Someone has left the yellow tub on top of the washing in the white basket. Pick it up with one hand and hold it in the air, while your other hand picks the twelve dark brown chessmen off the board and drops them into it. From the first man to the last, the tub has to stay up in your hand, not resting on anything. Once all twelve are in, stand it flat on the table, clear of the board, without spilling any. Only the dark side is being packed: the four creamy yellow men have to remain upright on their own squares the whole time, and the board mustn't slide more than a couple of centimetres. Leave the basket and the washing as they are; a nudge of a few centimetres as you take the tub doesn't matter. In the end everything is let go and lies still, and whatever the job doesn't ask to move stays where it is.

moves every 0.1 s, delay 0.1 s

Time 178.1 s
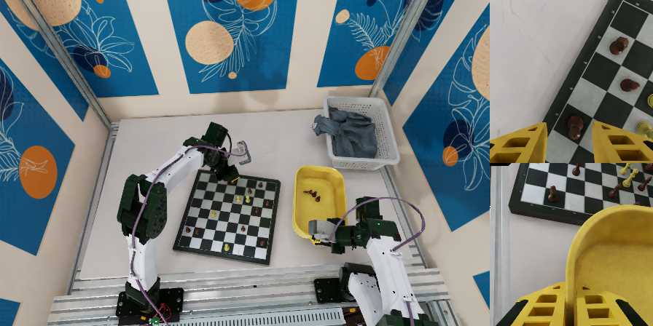C556 R545712323429567522509477597005 L485714385543588521533507406029

L500503501
L500503501
L500503501
L500503501
L500502501
L500502501
L500502501
L500502501
L498516499497500502500
L495530498493500504500
L495541498491500505500
L496546497490500506500
L498530498494501504491
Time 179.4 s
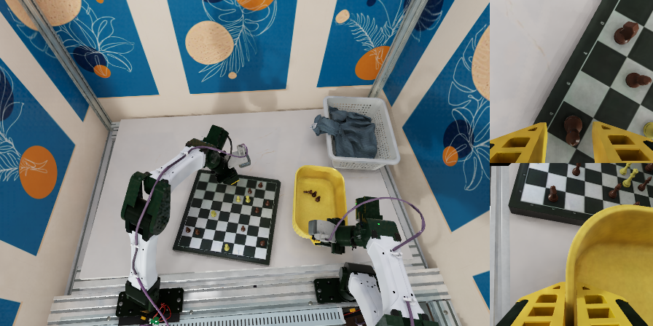C556 R545712323429567522509477597005 L484722385541590516533502406029

L500513499497501502491
L501501501500501500495
L501499501
L501499502
hold
L501499501
L501499501
L501499502
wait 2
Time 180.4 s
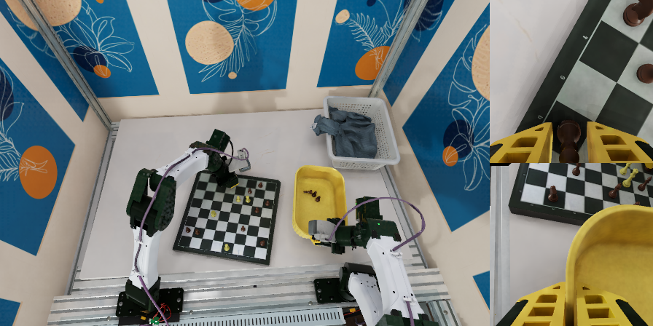C556 R545712323429567522509477597005 L483727384539591512534499406021

L500502500500500500479
L500502499500500501479
L500502499500501501486
L500503498499500501486
L500502499499500501486
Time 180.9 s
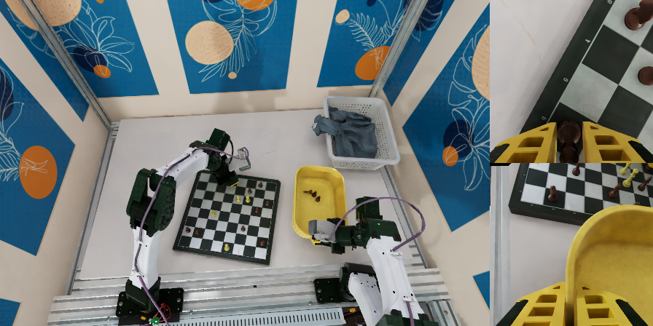C556 R545712323429567522509477597005 L484727385539591513534499406015

L500483499504500498490
L501463500508500496490
L504442498510501493490
L507420497511502490490
L507428497510502490490
L519427494510502489490
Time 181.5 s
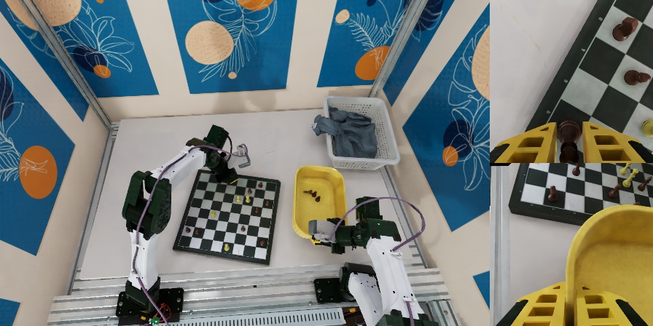C556 R545712323429567522509477597005 L485715385543588518533503406015

L529430488509503488490
L538439483507503488490
L546443479507503487490
L548448478507502487490
L533456486506500489490
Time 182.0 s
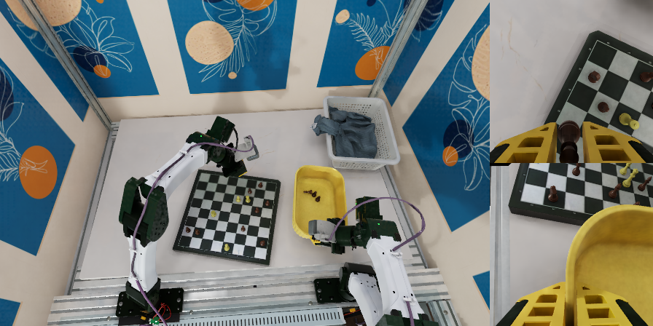C556 R545712323429567522509477597005 L495704382550584519529505404015

L534458491508498488490
L538458493510498486490
L541458493511498486490
L546460489511499485490
L547462488511499485490
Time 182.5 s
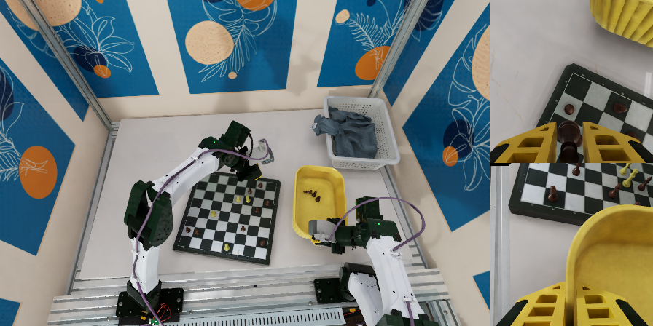C556 R545712323429567522509477597005 L508701376556580519526504404015

L542465491510498486490
L542468492510497487490
L543471492509497487490
L545473492509497487490
L548477492509497486490
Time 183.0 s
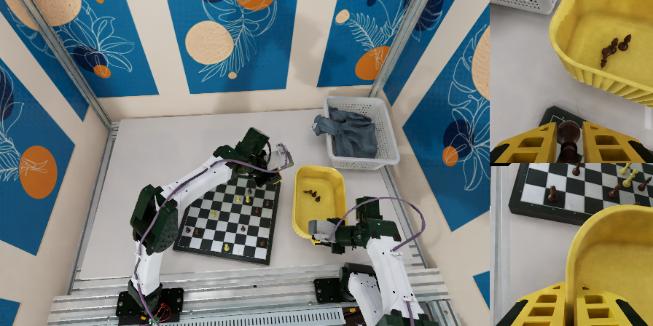C556 R545712323429567522509477597005 L524696371565573522524508403015

L550482493509497486490
L546486496508496487490
L546492497507496489490
L543494498506496490490
L541492500506495490490
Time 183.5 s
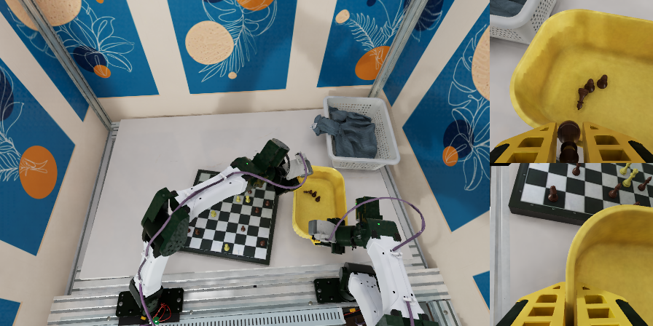C556 R545712323429567522509478597005 L541698365571567523522510403015

L530488502506495491490
L526487503506495491490
L523485505506495491490
L523486505506495491490
L523488503505496492490
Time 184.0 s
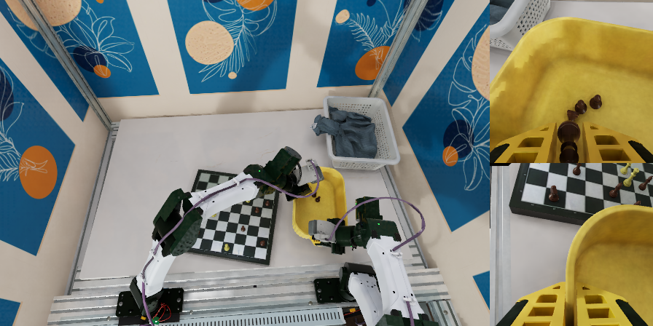C556 R545712323429567522509478597005 L547702363571566524523511403015

L521488502505496492490
L520486503505496492490
L518485504505496492490
L518485504505496492490
L518485504504496492490
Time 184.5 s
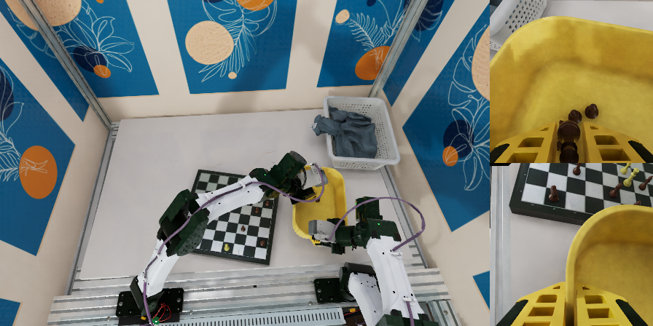C556 R545712323429567522509478597005 L551706362571566525523511403015

L517484503504497492490
L515482504504497492490
L513482504504497492490
L512481504504496493490
L512481504504496493490
L512482504504497493490
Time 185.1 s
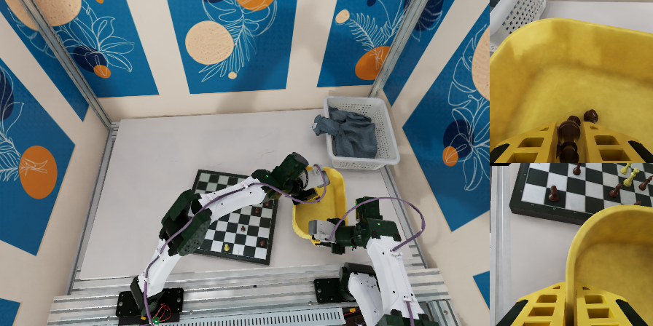C556 R545712323429567522509478597005 L552706362572565525523511403015

L511483503504497493490
L508487504503498495490
L504491504502498496490
L502495503
L500498501
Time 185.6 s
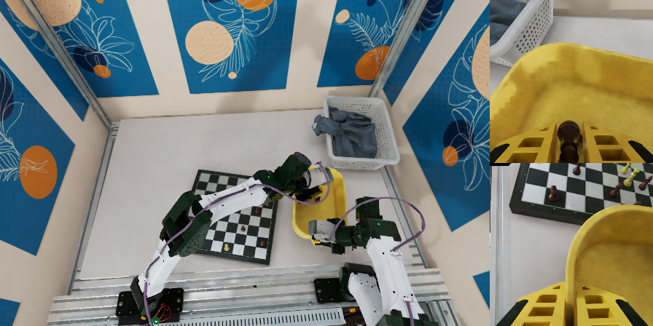C556 R545712323429567522509478597005 L556702363574560529527513405015

hold
L498502499
L498502499
L498502499
L498502499
L498502499
L498502499
L498502499
L498502499
L491498496500501502516
L484494493500502503516
L473486490499503506514
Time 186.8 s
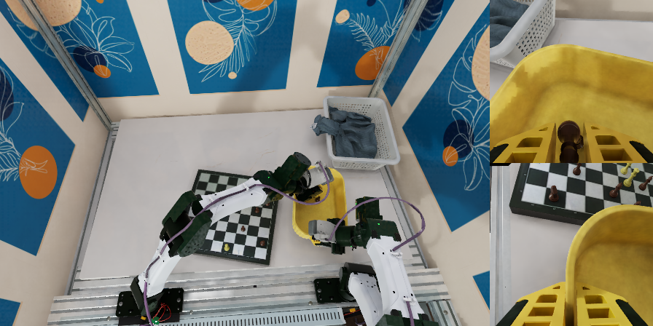C556 R545712323429567522509478597005 L555704363574560529527513405022

L467471487500504506500
L460462484500506507500
L454465483500507508500
L449477483499508511500
L446489481498508513500
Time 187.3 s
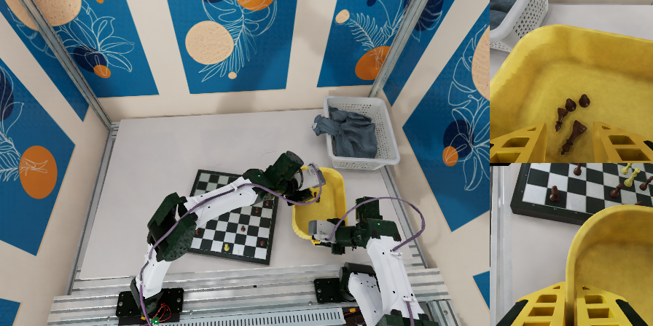C556 R545712323429567522509478597005 L545698358570567526523514404030

L455495482497508512500
L455498480497508512500
L453496479497508511500
L455496480497508510500
L453495480497508510500
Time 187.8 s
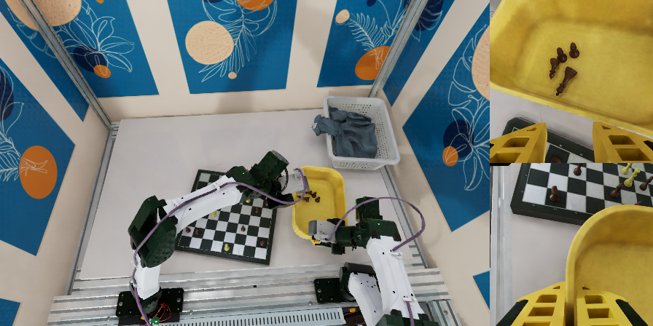C556 R545712323429567522509478597005 L530699352561577520516513402030

L453497480497508510500
L451502478497508512500
L451507478496509512500
L452511478496509512500
L456512479496508511500
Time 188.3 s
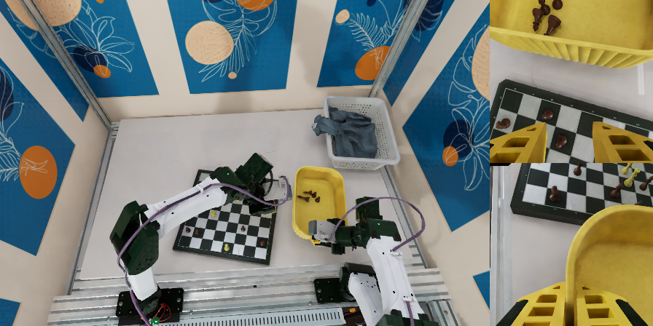C556 R545712323429567522509478597005 L515701347552584515508512401030

L458516479496508511500
L462516481497508510500
L466514484497507508500
L471512487498505505500
L475509489499504503500
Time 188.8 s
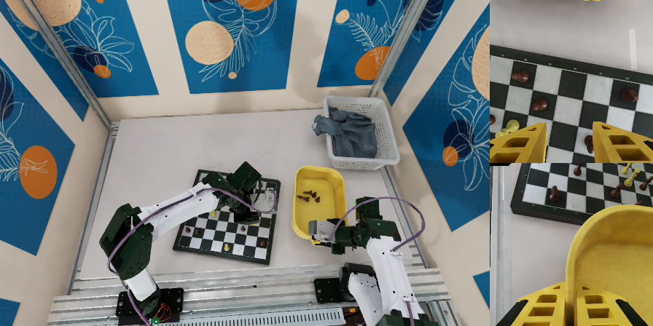C556 R545712323429567522509478597005 L503710341542590508501508400030

L479506490500503501500
L486502494501503499500
L490499497502502498500
L491497499502502497500
L491497498502502498500
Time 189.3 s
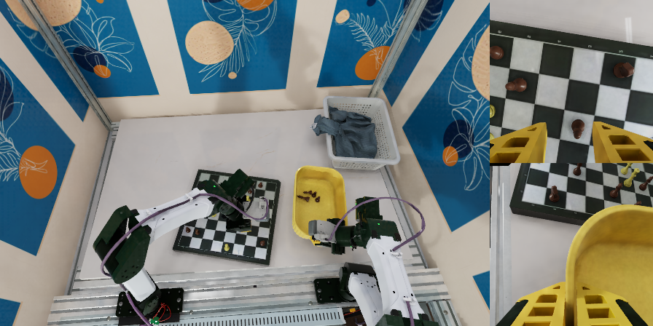C556 R545712323429567522509478597005 L497716338539592506499506400030

L491497498501502498500
L492497498501502498500
L492496498501502498500
L494494498501502498500
L495492498501502498500
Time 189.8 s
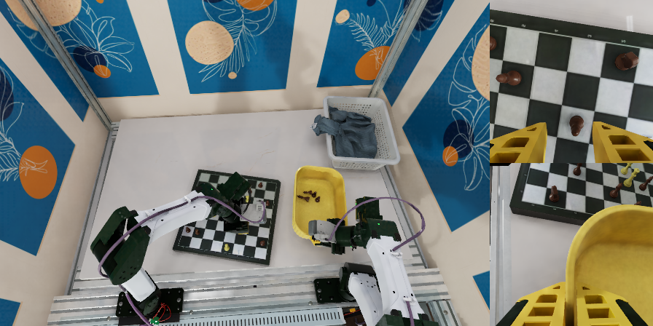C556 R545712323429567522509478597005 L495719337539592506499507400030

L496490498501502498500
L496491498
L495491498
L495492498
L496493497
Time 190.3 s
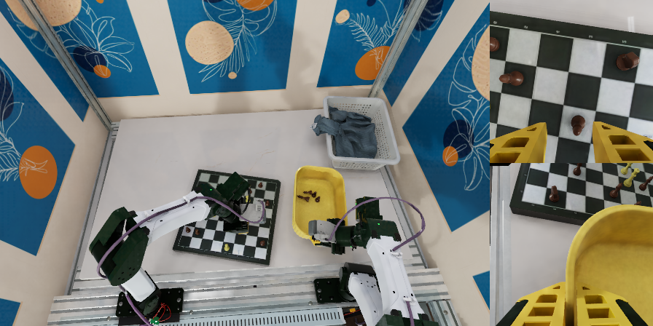C556 R545712323429567522509478597005 L495718338540591507499509400030

L497497496
L497501495
L497503495497501501500
L497502496
L498501497
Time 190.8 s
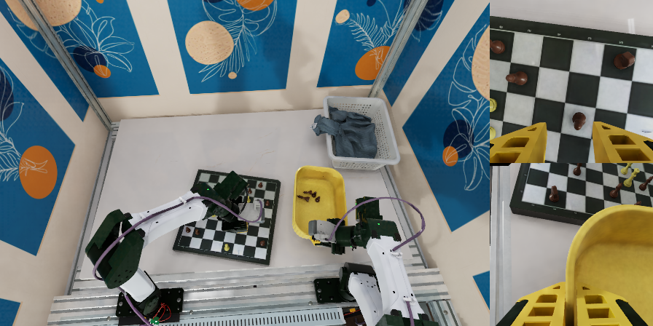C556 R545712323429567522509478597005 L494716337541591507497509400030

L499501499
hold
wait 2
L500512501498500503500
L499524500495500506500
L499534500493500508500
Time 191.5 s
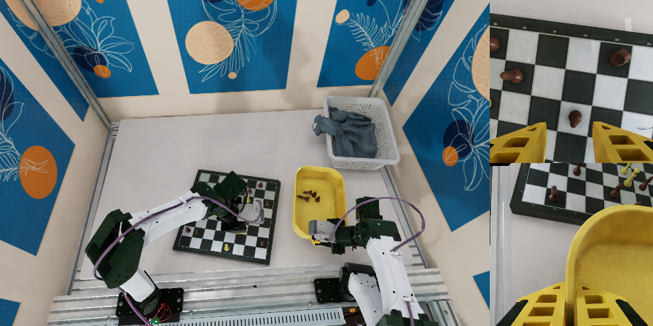C556 R545712323429567522509478597005 L494717337541591506497507400030

L499541500491499510500
L500530501494499507491
L501515503497499504491
L503505504499500501494
L503504504
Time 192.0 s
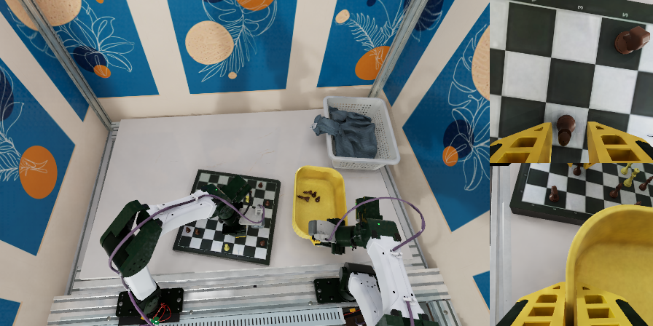C556 R545712323429567522509478597005 L493727336533594498497499400021

L504503504
L505503504
L505503504
L503502503
L502501501
hold
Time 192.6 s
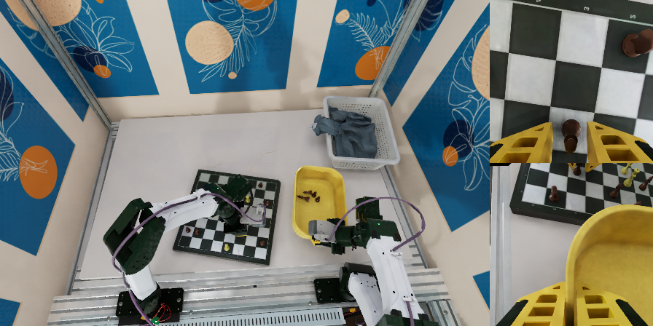C556 R545712323429567522509478597005 L493727337533594498497499400021

hold
L500500500500500500479
L500500500500500500479
L500500500500500500490
L500500500500500500490
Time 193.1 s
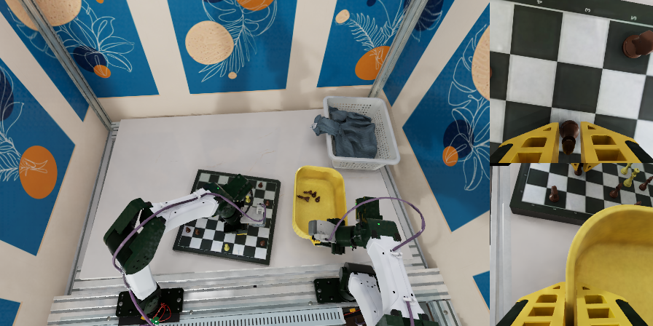C556 R545712323429567522509478597005 L494727337533594498497499400012

L500500500500500500490
L500485500503500497490
L501471500507500493490
L504452502508497490490
L506436503509494487490
L512433504506490488490
L518436505503487489490
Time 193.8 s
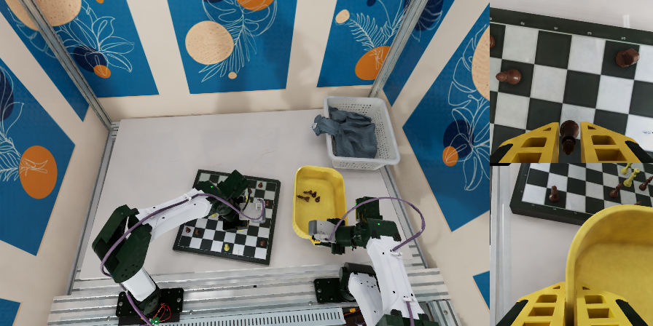C556 R545712323429567522509478597005 L495716338540592505499506400012

L524447506501485490490
L526455504499485491490
L531465505499485492490
L534472510499484493490
L525487509498486496490
